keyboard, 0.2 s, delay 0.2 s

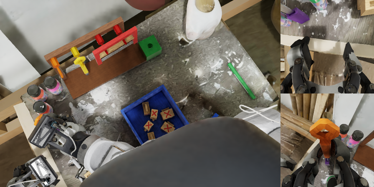R -242 875 114, -81 36 46, 49 0 87, 15. L -247 951 -7, 38 77 51, 60 22 -77, 62. Camera 1022, 0 98 21, 100 0 0

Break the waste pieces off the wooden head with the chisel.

R> f14 x15 L> x1
